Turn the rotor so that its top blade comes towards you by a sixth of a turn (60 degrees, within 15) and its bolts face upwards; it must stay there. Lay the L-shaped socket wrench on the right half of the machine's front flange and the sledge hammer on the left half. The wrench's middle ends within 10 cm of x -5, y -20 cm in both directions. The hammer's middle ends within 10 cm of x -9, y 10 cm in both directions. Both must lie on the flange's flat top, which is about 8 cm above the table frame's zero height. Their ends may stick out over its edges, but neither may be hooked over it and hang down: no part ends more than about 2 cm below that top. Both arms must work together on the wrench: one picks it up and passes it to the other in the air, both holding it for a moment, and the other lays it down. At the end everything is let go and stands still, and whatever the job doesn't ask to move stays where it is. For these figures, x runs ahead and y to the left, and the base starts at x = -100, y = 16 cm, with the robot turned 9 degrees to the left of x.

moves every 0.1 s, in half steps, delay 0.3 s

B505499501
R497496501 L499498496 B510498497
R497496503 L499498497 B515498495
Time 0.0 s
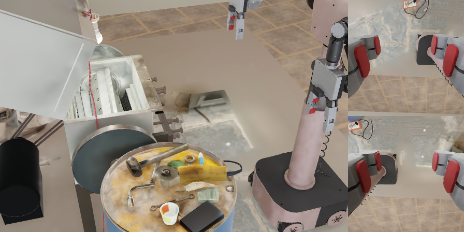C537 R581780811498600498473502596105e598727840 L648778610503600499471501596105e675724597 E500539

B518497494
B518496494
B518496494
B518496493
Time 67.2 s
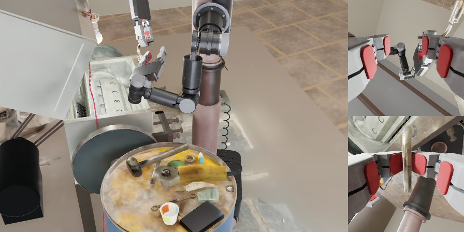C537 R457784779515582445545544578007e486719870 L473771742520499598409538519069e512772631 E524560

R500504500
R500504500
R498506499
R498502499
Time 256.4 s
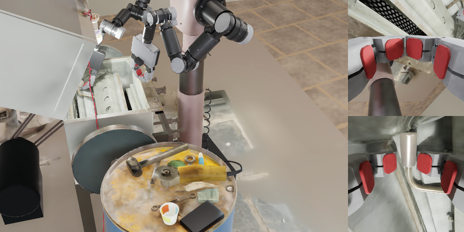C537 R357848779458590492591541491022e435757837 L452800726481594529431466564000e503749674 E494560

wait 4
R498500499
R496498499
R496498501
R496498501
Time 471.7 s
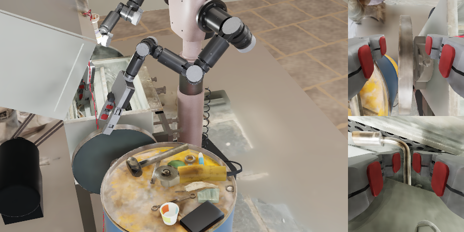C537 R362866766479597490450499586028e423749820 L417806636454588490475498597085e518742643 E490560

L502506501500500500492
L502508501
L500506500
L502506501
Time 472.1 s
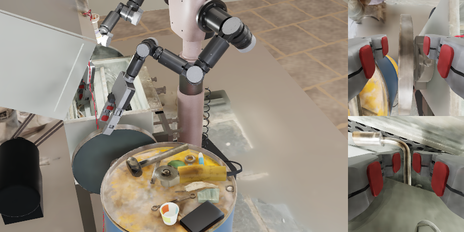C537 R362866766479597489450499586028e423749820 L417808636454588489474499597076e518743643 E490560

L502506501
L500508500
L500508500
L502506501
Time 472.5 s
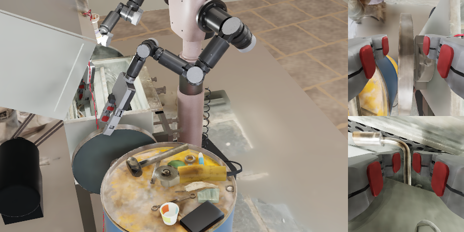C537 R362866766479597490450499586028e423749820 L418809636454588489474499597075e519744643 E490560

L502506501
L502506501
L502508501
L500508500
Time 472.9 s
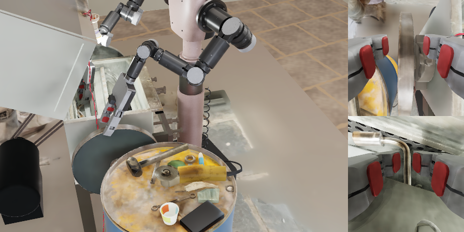C537 R362866766479597490450499586028e423749820 L418810636454588489474499597075e519745643 E490560

L500504500
L500504500500498500494
L500506500500498500494
L502508501
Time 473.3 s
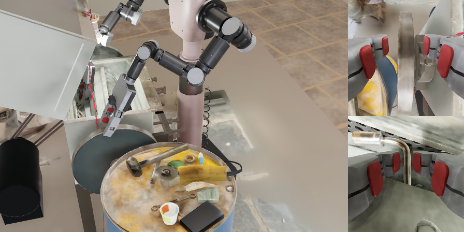C537 R362866766479597490450499586028e423749820 L418810637454588489474498597075e519745643 E490560

L502506501
L500506500
L500506500
L502508501
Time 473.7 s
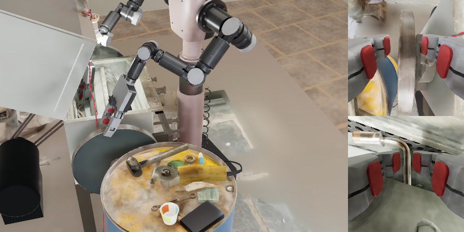C537 R362866766479597490450499586028e423749820 L418811636455588489473499596069e519746643 E490560

L500508500
L500506500
L502506501
L499506502
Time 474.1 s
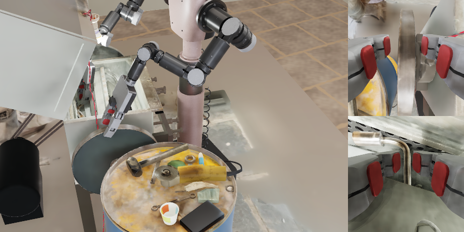C537 R362866766479597490450499586028e423749820 L418812636454588489473499596069e520746643 E490560

L500506500
L502506501
L502506501500500500495
L500508500500500500495
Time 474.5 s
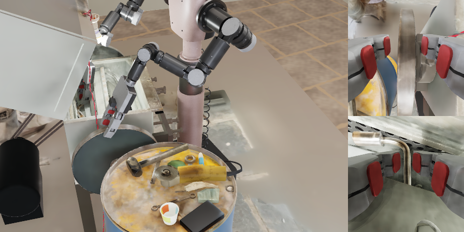C537 R362866766479597490450499586028e423749820 L418813636454588489473499596069e520747643 E490560

L500508500
L500506500
L500506500
L502506501
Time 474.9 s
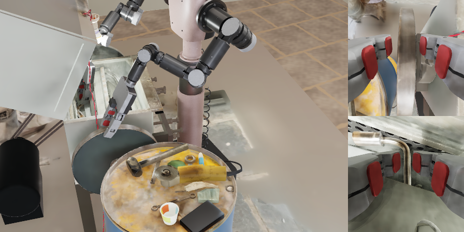C537 R362866766479597490450499586028e423749820 L418814636454588489473499596062e520747643 E490560

L502506501
L500508500
L499508502
L500506500
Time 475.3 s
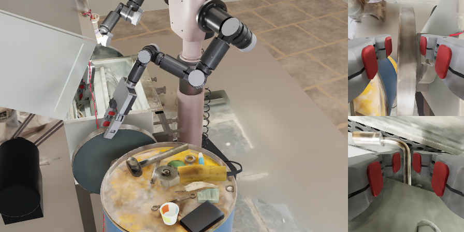C537 R362866766479597490450499586028e423749820 L418815636454588489473499596062e521748643 E490560

L500506500
L502506501
L502506501
L499504502
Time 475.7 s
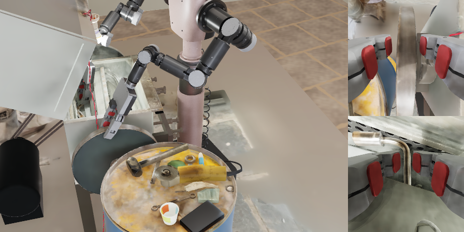C537 R362866766479597490450499586028e423749820 L418816637454588489474499596062e521748643 E490560

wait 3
Re501512509 L499502502500500500488
Re501512509 L499502502500500500488
L497504501500500500491
L499502502500500500490
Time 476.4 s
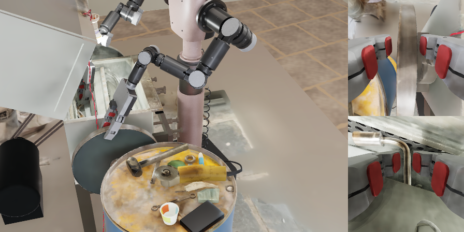C537 R362866766479597490450499586028e423749820 L418817636454588489473499596062e521749643 E490560

L499500502500500500496
L498500499500500500494
L498502499
L498502499500500500493
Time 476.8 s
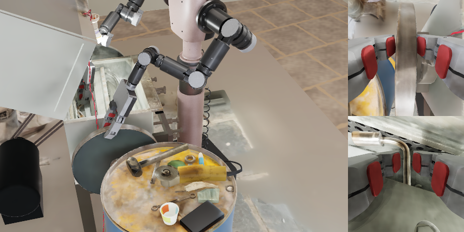C537 R362866766479597490450499586028e423751820 L418818637455588489473499596037e521750644 E490560

L500502500500500500493
L500502500500500500496
L500500500
L500500500500500500508
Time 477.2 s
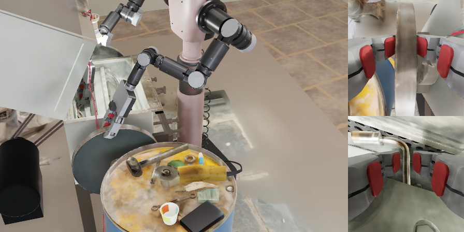C537 R362866766479597490450499586028e423751821 L418819637455588489474499597027e520750644 E490560

L501496498500500500511
L498498499
hold
L500498500502498501505
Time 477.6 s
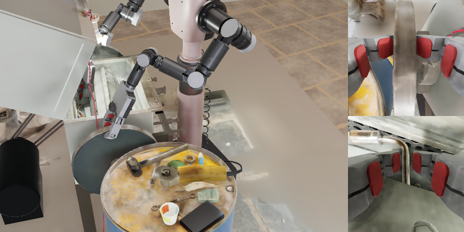C537 R362866767479597490450498587028e423751821 L417820637455589489475499597023e520750644 E490560

Re500510506
Re500510506 L501500498500498500506
hold
hold
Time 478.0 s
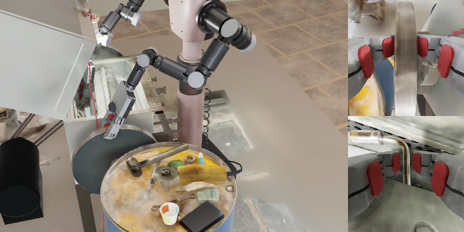C537 R362866767479597490450499587028e423751821 L417820637455588489475499597024e520750644 E490560

hold
hold
R500502500e500510506
R498504499e501508504
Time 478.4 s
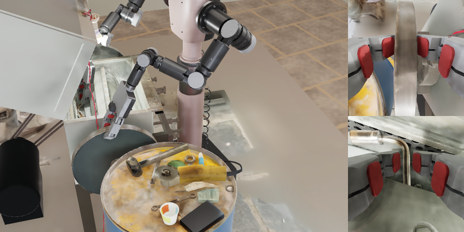C537 R362866767479597490450499587028e422752821 L417820637455588489475499597024e520751644 E490560

R498504499
R500502500
R501504498
hold
R498502499
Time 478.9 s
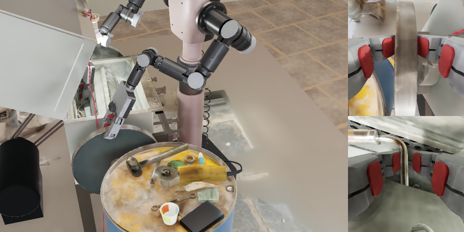C537 R361867767479597490450498587028e422753822 L417820637455588489474499597024e520751644 E490560

R498504499
hold
R501502498
R499502497
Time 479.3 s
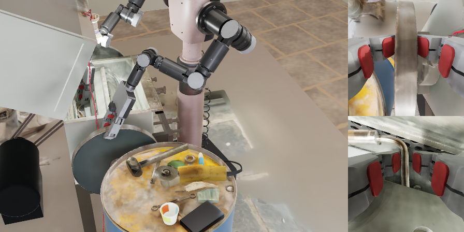C537 R361868767479597490450498587028e422752821 L417820637455588489474499597024e520751644 E490560

R500502500
R500502500
R499504497
R500500500
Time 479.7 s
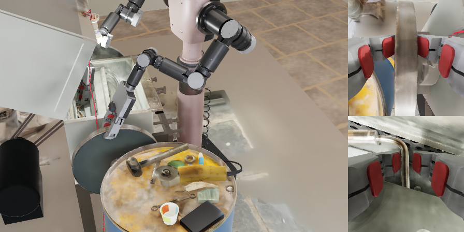C537 R361868767479597490450498587028e423751820 L417820637455588489474499597024e520751644 E490560

R500500500
hold
R500498500
R500496500
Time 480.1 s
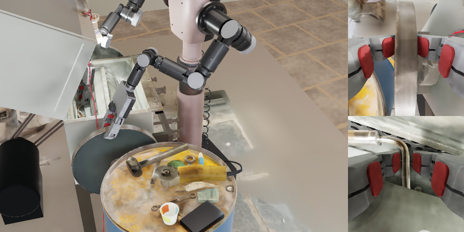C537 R361868766479597489450498587028e423751820 L417820637455588489474499597024e520751644 E490560

hold
hold
hold
R501500498500500500493
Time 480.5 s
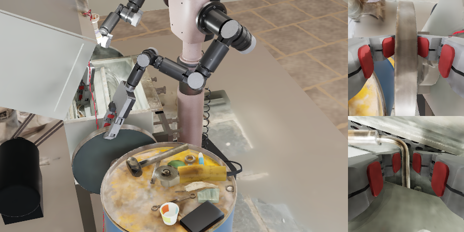C537 R361868767479597490450498587028e423751820 L417820637455588489474499597024e520751644 E490560

R501500498500500500493
hold
hold
hold
R500502500500500500492
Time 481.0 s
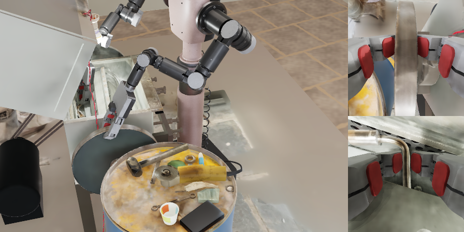C537 R361868767479597490450498587019e423751820 L417820637455588489474499597024e520751644 E490560

R500504500500500500492
R500504500500500500505
R501504498
hold
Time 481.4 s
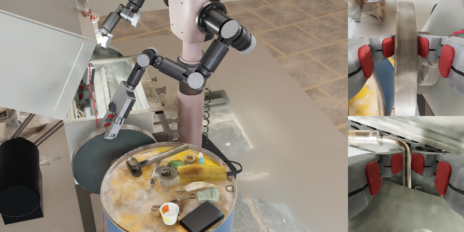C537 R361868767479597490450499587012e423751820 L417820637455588489474499597024e520751644 E490560

hold
hold
hold
hold
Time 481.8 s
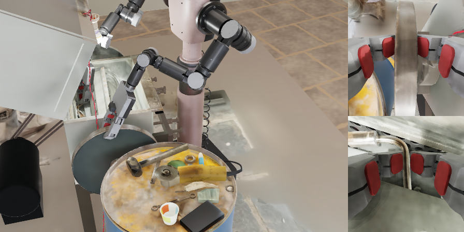C537 R361868767479597490450498587011e423751820 L417820637455588489474499597024e520751644 E490560

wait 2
R502500501
R503498499
R503498499
R501496498
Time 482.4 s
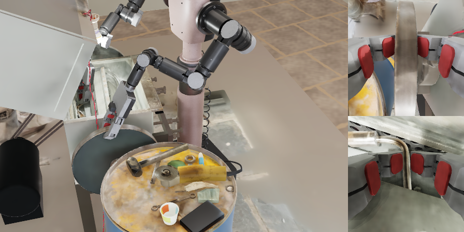C537 R361868767479597490450498587012e423751820 L417820637455588489474499597024e520751644 E490560

R500498500
R502496501
hold
hold
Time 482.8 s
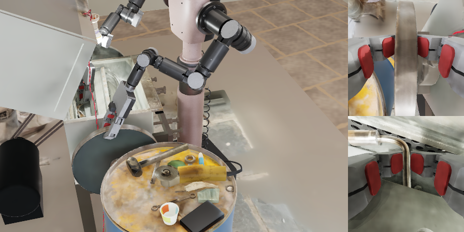C537 R361868767479597490450498587011e423752821 L417820637455588489474499597024e520751644 E490560

hold
hold
hold
R503500499500502500500
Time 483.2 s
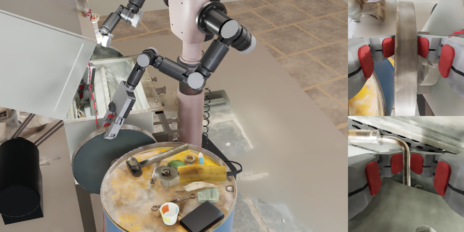C537 R362868767479597490450499587012e423753822 L417820637455588489474499597024e520751644 E490560

R504498499
R504498499500504500500
R504498499
R504498499500502500500
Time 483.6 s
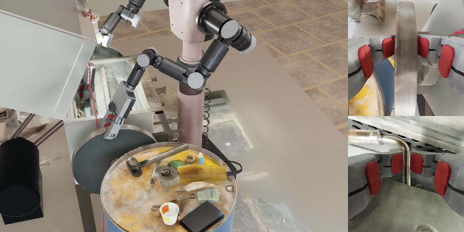C537 R362867767479597490451499587011e423754822 L417820637455588489474499597024e520751644 E490560

hold
hold
hold
hold
